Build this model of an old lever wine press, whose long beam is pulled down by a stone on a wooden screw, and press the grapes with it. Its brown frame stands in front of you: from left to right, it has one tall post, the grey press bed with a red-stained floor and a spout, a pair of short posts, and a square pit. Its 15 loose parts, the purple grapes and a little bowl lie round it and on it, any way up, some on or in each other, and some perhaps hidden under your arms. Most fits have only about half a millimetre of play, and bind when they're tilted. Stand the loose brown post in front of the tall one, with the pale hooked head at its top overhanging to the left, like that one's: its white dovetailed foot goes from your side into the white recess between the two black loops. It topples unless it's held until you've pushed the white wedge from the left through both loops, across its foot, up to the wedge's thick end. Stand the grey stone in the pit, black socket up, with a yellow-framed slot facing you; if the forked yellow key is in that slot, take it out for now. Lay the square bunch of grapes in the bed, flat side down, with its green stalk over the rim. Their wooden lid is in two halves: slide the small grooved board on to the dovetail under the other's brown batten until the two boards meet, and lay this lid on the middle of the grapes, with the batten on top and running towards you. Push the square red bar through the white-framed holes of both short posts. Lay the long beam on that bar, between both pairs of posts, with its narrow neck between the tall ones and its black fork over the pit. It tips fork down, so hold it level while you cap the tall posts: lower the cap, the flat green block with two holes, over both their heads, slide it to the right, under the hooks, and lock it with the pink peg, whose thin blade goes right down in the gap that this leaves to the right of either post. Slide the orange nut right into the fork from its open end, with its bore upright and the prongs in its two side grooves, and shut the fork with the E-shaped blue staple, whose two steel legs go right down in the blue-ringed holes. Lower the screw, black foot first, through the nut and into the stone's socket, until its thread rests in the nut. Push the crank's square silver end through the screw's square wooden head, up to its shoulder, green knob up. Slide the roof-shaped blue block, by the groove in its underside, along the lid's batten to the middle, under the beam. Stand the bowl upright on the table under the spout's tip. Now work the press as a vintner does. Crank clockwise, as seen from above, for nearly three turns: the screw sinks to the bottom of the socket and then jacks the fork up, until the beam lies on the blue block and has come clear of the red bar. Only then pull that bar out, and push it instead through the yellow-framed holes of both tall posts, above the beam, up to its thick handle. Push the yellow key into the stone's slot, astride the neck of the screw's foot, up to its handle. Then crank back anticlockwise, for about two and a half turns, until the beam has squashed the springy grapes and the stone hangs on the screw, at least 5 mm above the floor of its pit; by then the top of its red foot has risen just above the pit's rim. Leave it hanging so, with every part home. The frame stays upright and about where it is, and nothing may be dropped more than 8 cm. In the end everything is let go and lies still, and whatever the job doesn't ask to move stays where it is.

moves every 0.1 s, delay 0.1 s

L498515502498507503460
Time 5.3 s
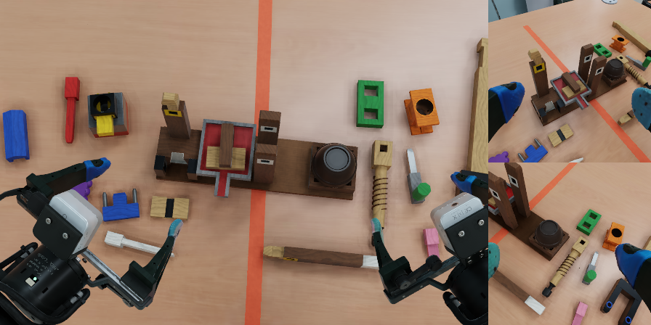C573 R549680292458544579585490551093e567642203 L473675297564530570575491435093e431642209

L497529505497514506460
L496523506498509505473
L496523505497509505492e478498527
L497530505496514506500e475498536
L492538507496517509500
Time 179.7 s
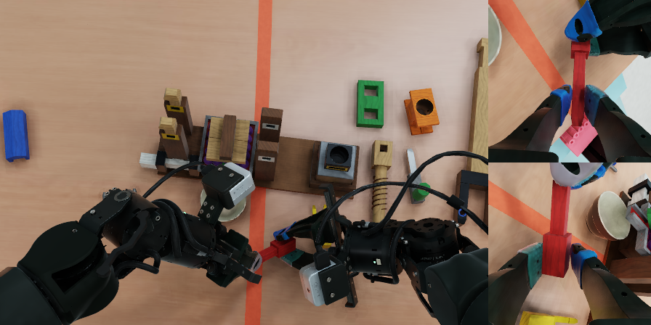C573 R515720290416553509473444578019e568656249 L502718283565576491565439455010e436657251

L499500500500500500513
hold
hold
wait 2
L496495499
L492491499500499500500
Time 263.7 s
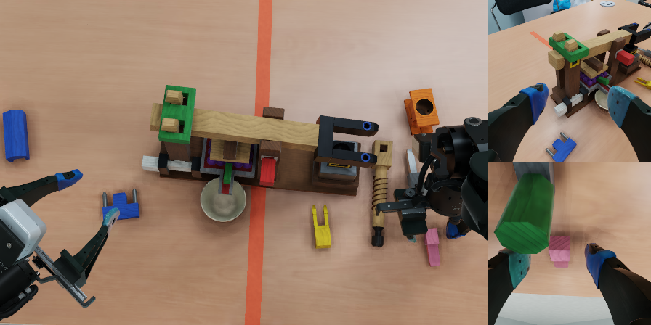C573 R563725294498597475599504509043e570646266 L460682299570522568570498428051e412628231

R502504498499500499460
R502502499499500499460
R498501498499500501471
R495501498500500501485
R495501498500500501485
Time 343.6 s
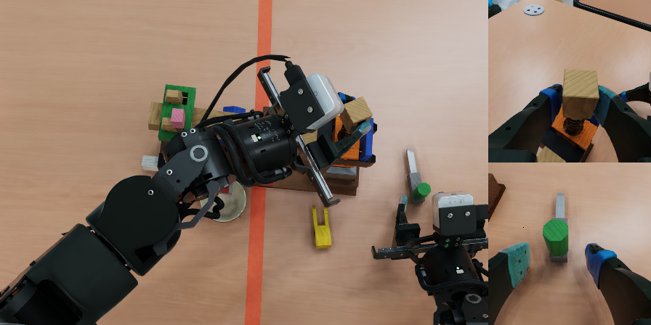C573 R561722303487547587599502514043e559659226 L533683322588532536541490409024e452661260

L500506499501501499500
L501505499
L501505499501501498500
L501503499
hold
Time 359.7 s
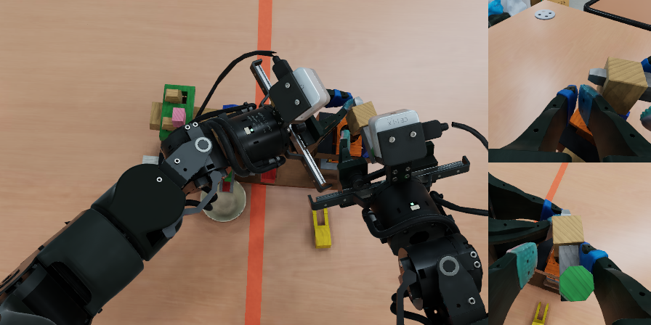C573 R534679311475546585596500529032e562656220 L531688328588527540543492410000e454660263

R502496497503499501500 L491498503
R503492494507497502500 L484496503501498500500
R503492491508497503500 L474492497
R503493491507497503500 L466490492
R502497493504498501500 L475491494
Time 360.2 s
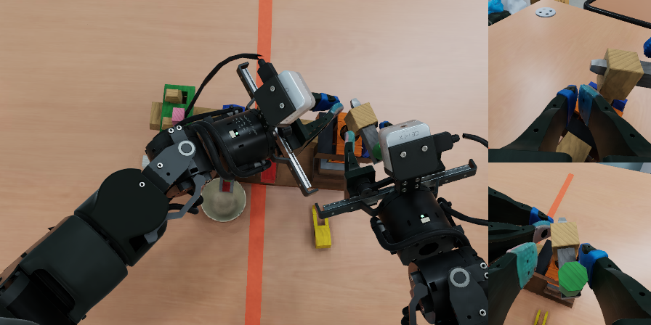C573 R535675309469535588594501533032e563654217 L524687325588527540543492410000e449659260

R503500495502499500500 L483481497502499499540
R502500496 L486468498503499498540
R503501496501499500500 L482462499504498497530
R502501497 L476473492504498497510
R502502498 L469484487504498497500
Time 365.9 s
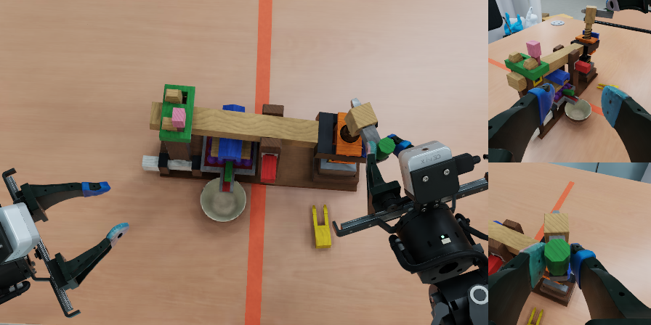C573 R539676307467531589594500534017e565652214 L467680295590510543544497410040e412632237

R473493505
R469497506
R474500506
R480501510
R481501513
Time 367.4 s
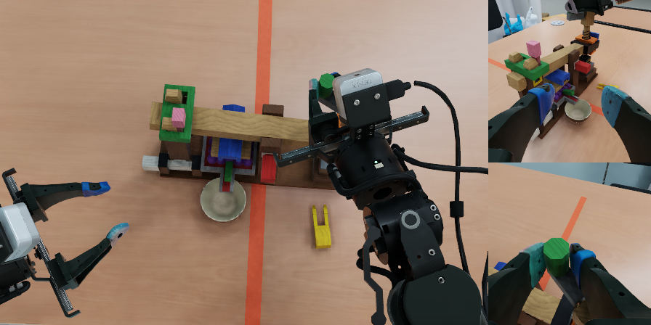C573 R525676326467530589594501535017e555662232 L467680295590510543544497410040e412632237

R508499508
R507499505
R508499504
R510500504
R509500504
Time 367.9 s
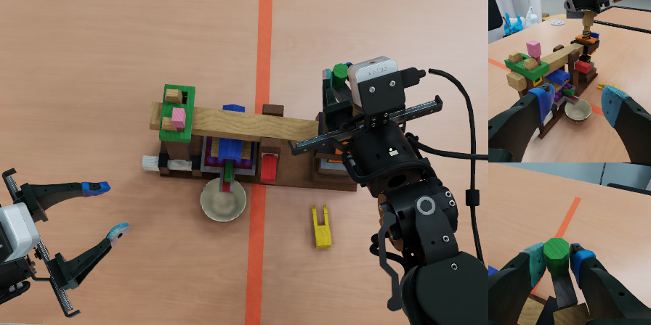C573 R528676328467531589594501535017e557661234 L467680295590510543544497410040e412632237

R509500504
R508499504
R506499503
R503499502
R502499501
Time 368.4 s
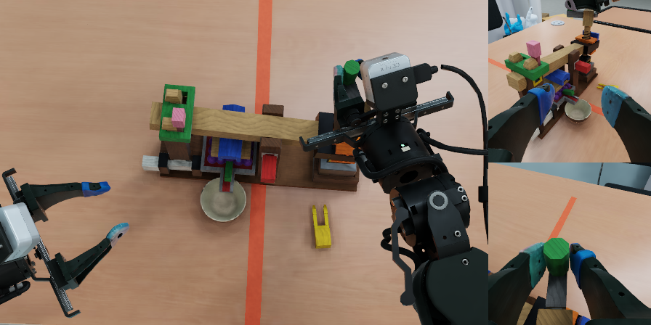C573 R531676329467531589594501535017e558661235 L467680295590510543544497410040e412632237

R502499501
R502499501
hold
hold
hold
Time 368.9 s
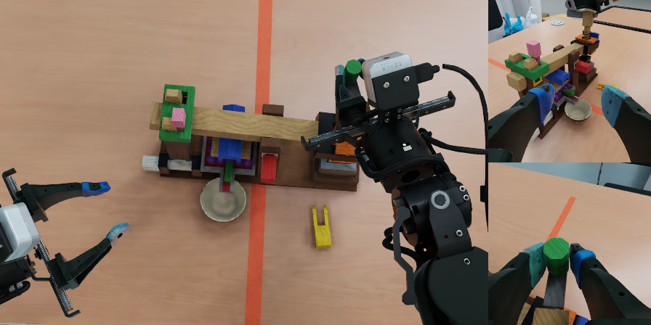C573 R531676329467531589594501535017e558661235 L467680295590510543544497410040e412632237

hold
hold
R508500499
R516500498
R521501494
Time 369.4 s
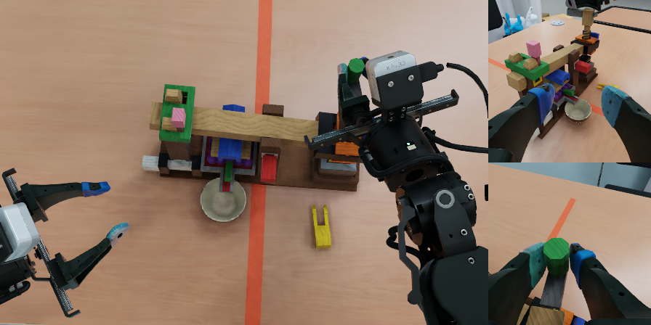C573 R534676329467530589594501535017e560660234 L467680295590510543544497410040e412632237

R520502491
R518503486
R515502483
R510503480
R507503478
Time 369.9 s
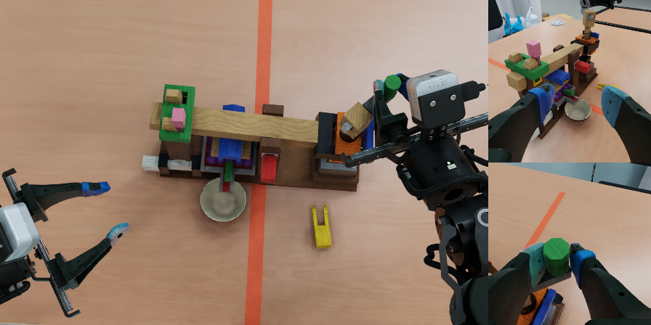C573 R542676324468531589594500534017e564657228 L467680295590510543544497410040e412632237

R502502477
R498502477500500499500
R492502478
R488503478499499501500
R483503481
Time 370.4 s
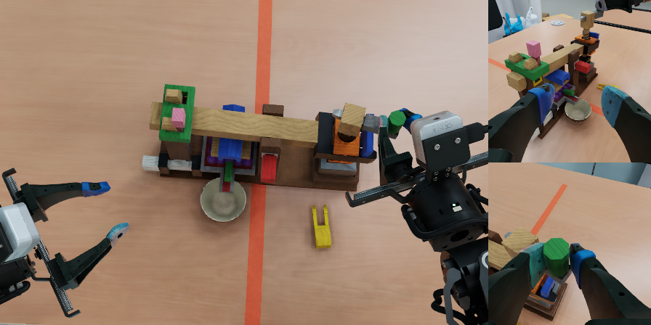C573 R542677313467531589594499535017e565654219 L467680295590510543544497410040e412632237

R481503483
R477502488
R476502491
R475503496
R477503501499501500500
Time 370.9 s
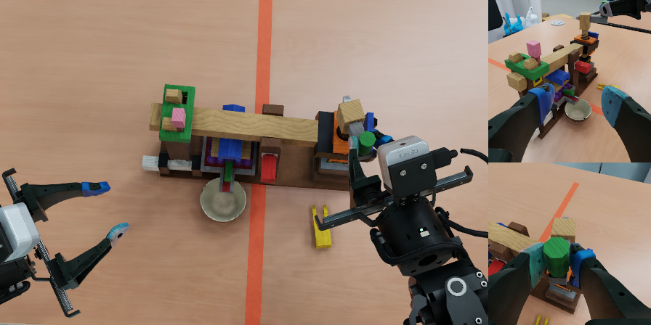C573 R533678309467530589594499535017e561654216 L467680295590510543544497410040e412632237

R478503507
R479502510
R483501515
R487501518
R491501520
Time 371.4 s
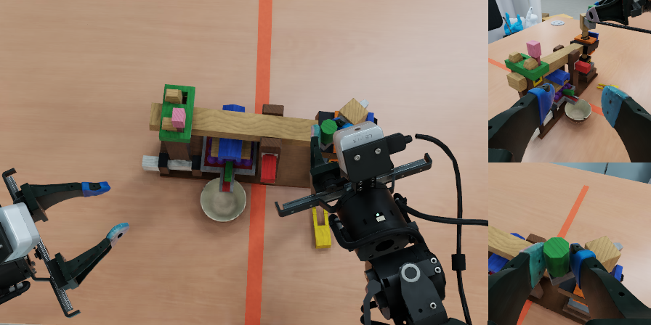C573 R524678314467531589594499535017e556659222 L467680295590510543544497410040e412632237

R494501521500500501500
R500501521
R505501522
R509501520
R513501519
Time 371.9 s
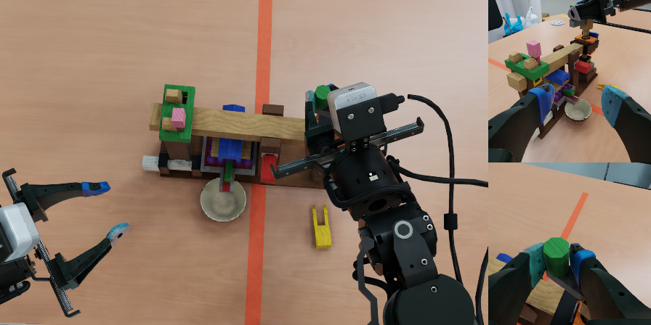C573 R524679325466530589594501535017e554662230 L467680295590510543544497410040e412632237

R517501515
R520501512
R523502506
R523503501
R522502496
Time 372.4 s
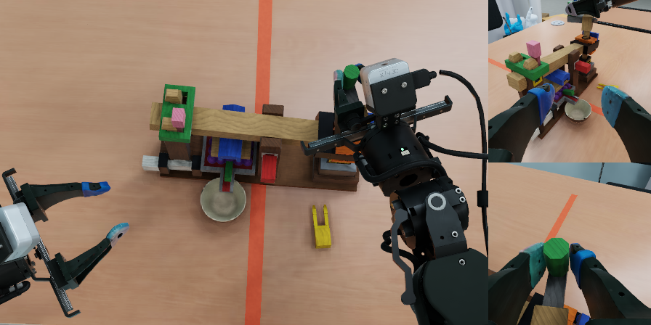C573 R534679329467530589594500535017e558661233 L467680295590510543544497410040e412632237

R520500493
R518500488
R515500485
R511501481
R508500479
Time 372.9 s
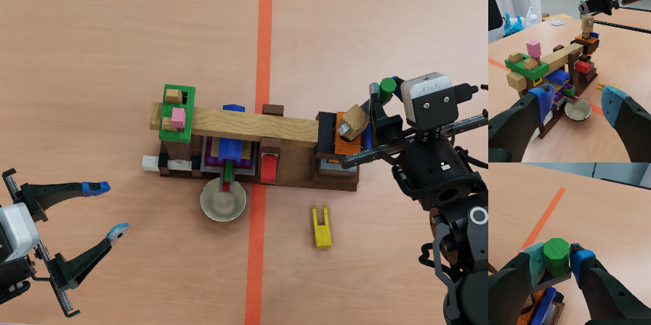C573 R543680324467531589594500534017e562658228 L467680295590510543544497410040e412632237

R504500478
R501500477
R494500477e495495478
R489501478e492496479
R485501480
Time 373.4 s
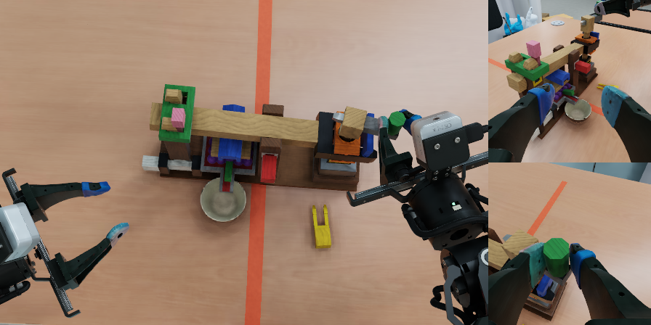C573 R542680313467531589594499535017e563655219 L467680295590510543544497410040e412632237

R483501482
R478501486
R476501490
R475500495
R474499499
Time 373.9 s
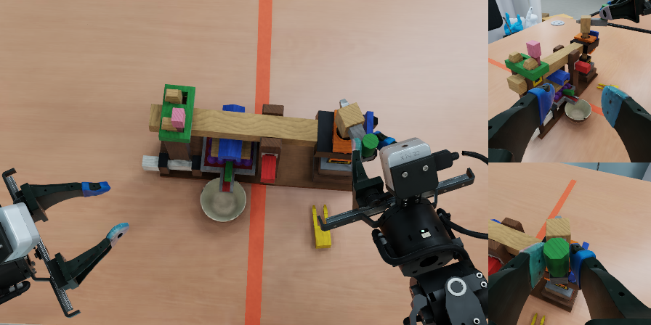C573 R534680309468531590594498534017e558656215 L467680295590510543544497410040e412632237

R475501504
R477502509
R482501514
R485500517
R490500519
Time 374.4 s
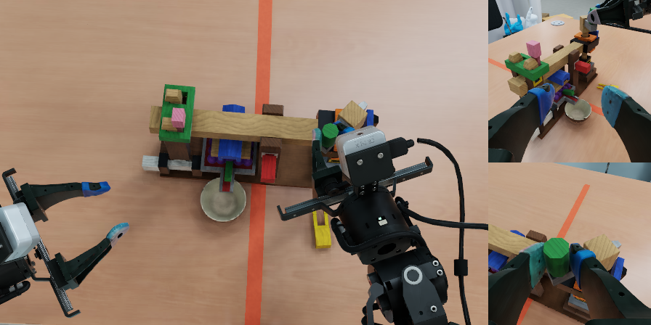C573 R524680314466531589593500536017e553659220 L467680295590510543544497410040e412632237

R493500521
R498500522
R503499523
R508499521
R512499520
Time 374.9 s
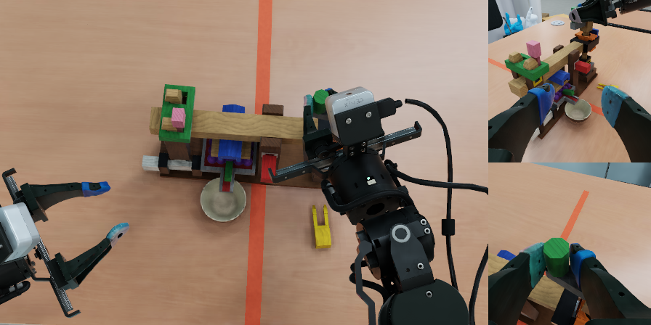C573 R524680324466531589594501535017e552662229 L467680295590510543544497410040e412632237

R516499516
R519499514
R521500508
R523501504
R522500499
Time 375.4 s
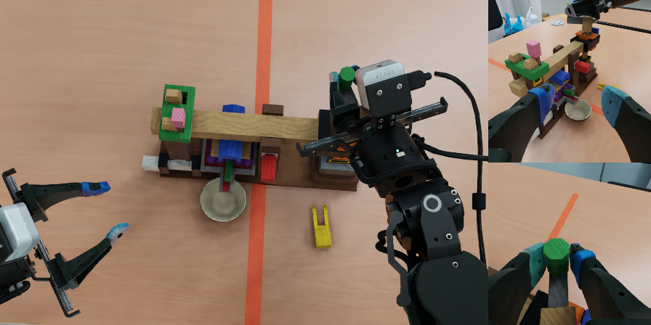C573 R531680329466531589594501535017e555662233 L467680295590510543544497410040e412632237

R522499496
R520500490
R518500486
R514501482
R510501480
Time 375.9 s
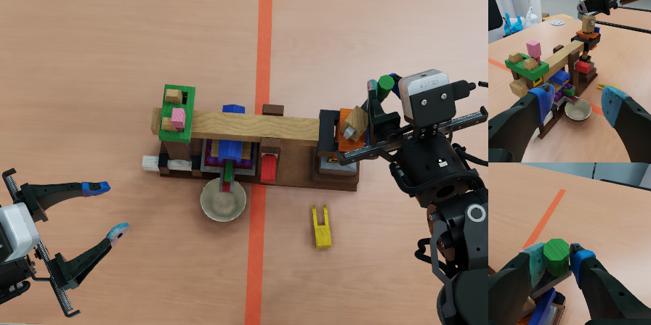C573 R542680325468531589594500534017e560659229 L467680295590510543544497410040e412632237

R504501479
R500501481
R499500484
R499500491
R498500493
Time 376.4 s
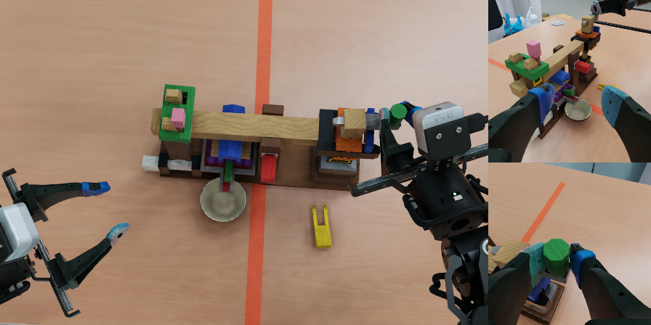C573 R544680317467531589594500534017e562657222 L467680295590510543544497410040e412632237

R496500492
R495500491
R495500491
R495500491
R495500492
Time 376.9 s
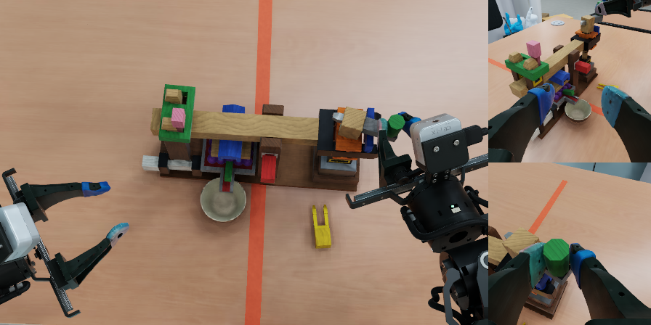C573 R543680314467532589594499535017e561656219 L467680295590510543544497410040e412632237

R496499495
R497499498
R498499499
R498499499
R498499499
R498499499
R498500499
hold
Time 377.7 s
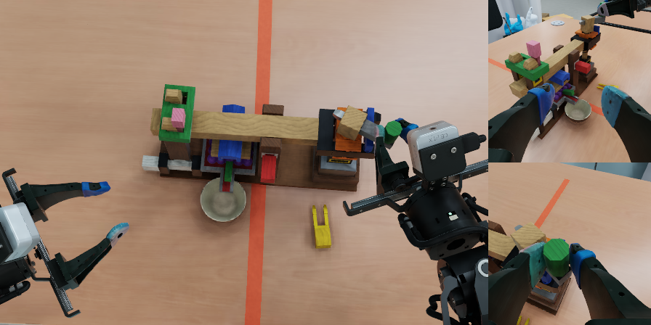C573 R542680313467532589594500535017e561656218 L467680295590510543544497410040e412632237

hold
hold
R499499500501500500516
R499499500501500500516
R500502499499500499510
R501503499
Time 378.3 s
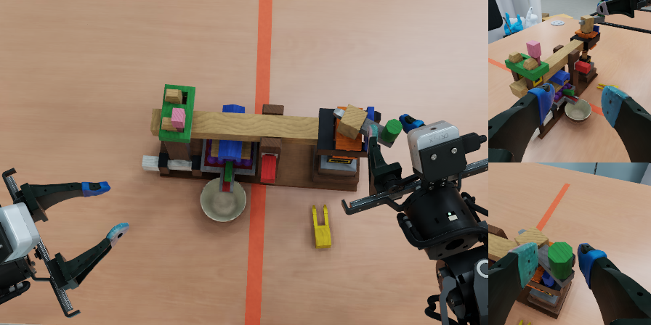C573 R542679313467530590594500535031e561655216 L467680295590510543544497410040e412632237

R501503499
R501502500
R505498489 L508503504495495502500
R509494479499500500500 L515505507489491504500
R503506475503497502508 L520504505487491504500
R494518477509493504508 L520504504487491504500
R493522482505495503500 L514502502492494502500
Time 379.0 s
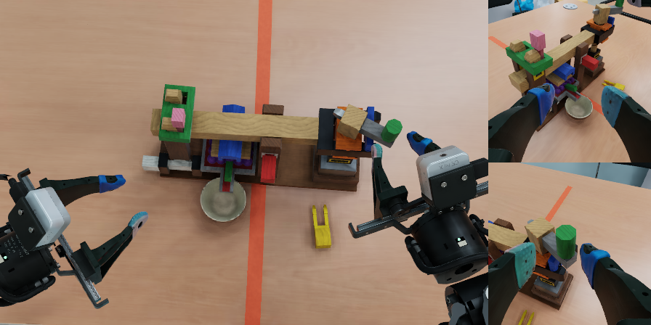C573 R542679306464524590593499537037e562652212 L471683298582522552555488418040e412631236

R491526484505495504500 L516502502491494502500
R486525486511493506500 L518506505487491504500
R485534482510492506500 L523503505487491503500
R485533483511492506500 L523502505487490503500
R491522490506495504500 L515499504493494502500
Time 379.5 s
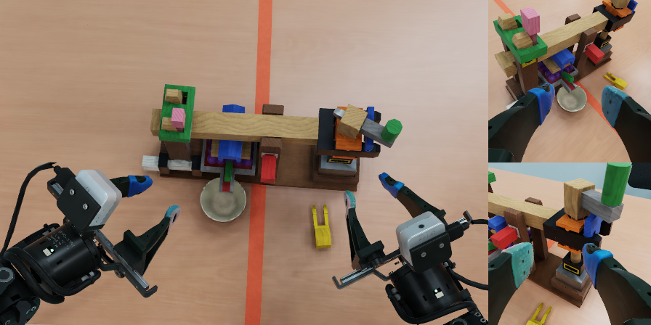C573 R536692297452505587587499548039e560654213 L478687299571541557569477431040e413633235

R491523491506495504500 L516499503493495502500
R488523488511493505500 L517505505488492504500
R491522491505496503500 L517500503492494500500
R498511499 L516500504492494501500
R501500503 L517506504488491505500
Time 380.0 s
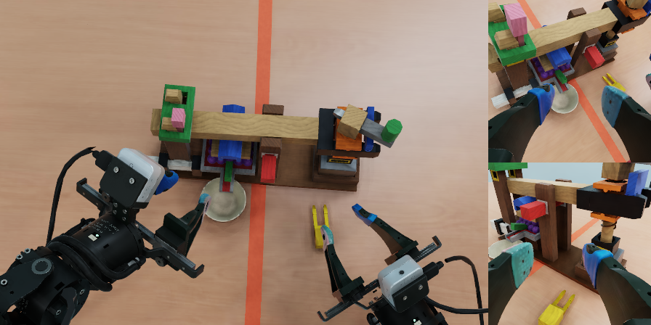C573 R532703292444493583583498556039e557659222 L484689301561554558578472444040e418642236

R500498503 L524502506487490504500
L523502507487490504500
L522503508487490504500
L521504507487490504500
L521505507487490504500e540524517
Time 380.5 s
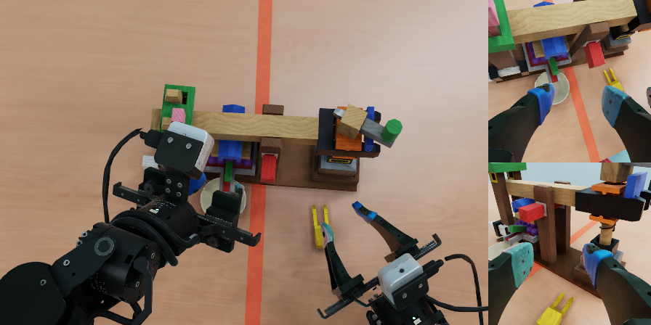C573 R532702293444492583583498556039e556659223 L494692302542575551590469470040e432655244

L521506507487490505500e543522517
L520507506486489504500
L516506508488491504500
L513505504491494502500
L507506505495495502500e526506498
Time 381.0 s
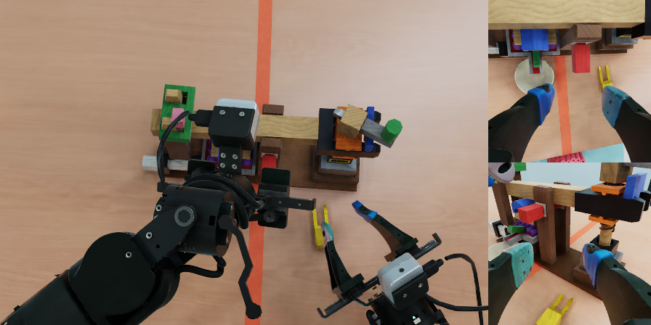C573 R532702293444492583583498556039e556659223 L502695303530587540596473489040e449663250

L504508504497497501500e521505494
L505509502496498500500
L503509501496498501500
L503507502
L503506504499499501500e517502494
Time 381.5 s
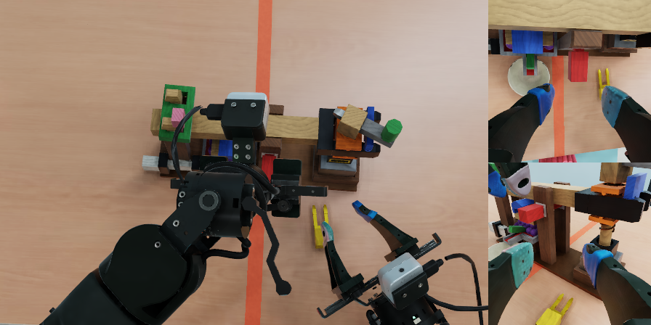C573 R532702293444492583583498556039e556659223 L504699305526589536597474495040e458664250

L503506504498498501500e519502494
L504505499497498499500
L501503498
hold
hold
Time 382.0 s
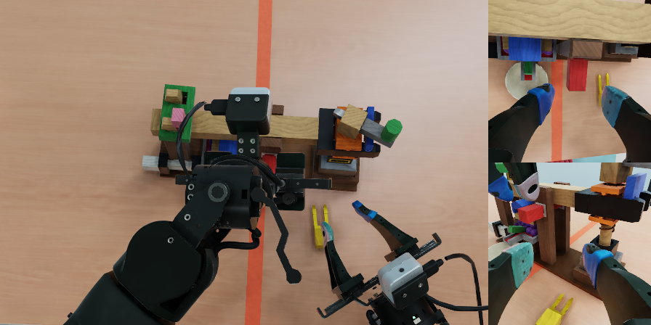C573 R532702293444492583583498556039e556659223 L505700306524590536597475497040e462665248

hold
L502506501
L502511502
L502512502
L502507501
L502505501
L502505503
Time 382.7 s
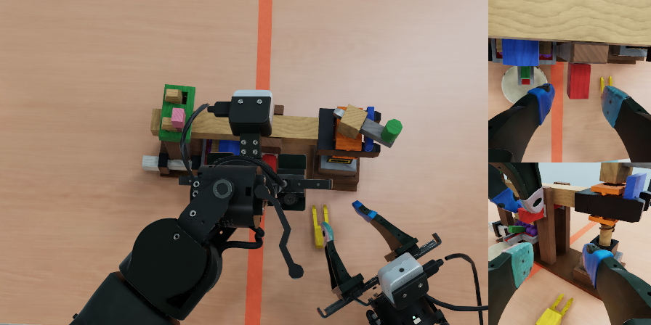C573 R532702293444492583583498556039e556659223 L505704307524590536597475497040e463665248

L502507504
L501504503
L501503502
L502504502
L502503502500500499495
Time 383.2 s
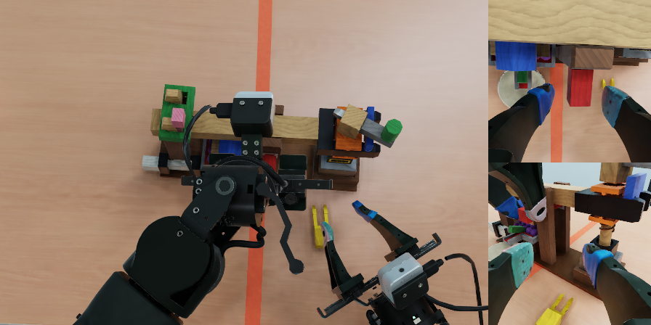C573 R532702293444492583583498556039e556659223 L506707308524590535597476497040e464665248

L501501501500500499495
L500499501500500500495
L501499501500500500495
L501499501500500500495
L501499501500500500495
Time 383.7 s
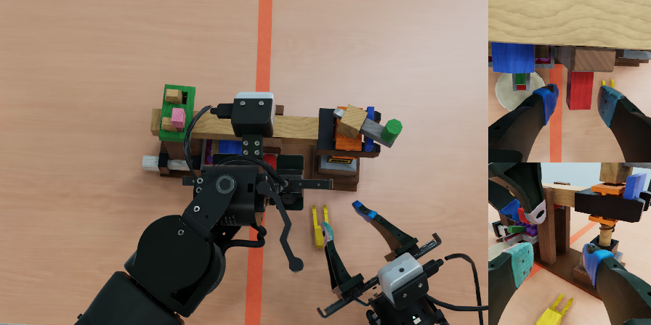C573 R532702293444492583583498556039e556659223 L506708308524590535597475497031e464665248

L500499501500500500495
L501499501500500500495
L500500500500500500495
L500500500500500500495
L500500500500500500495
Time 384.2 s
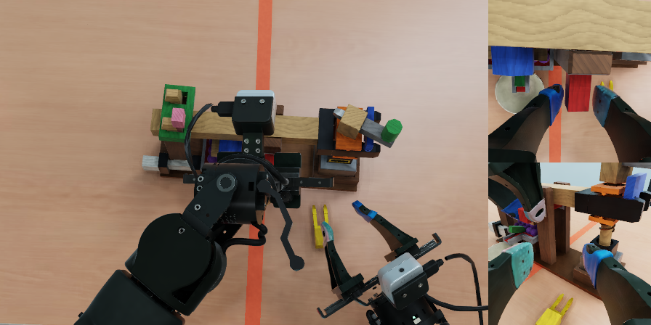C573 R532702293444492583583498556039e556659223 L506707308524590536597475497023e465665249

L500500500500500500495
L500500500500500500495
L500500500500500500495
L500500500500500500495
L500500500500500500495
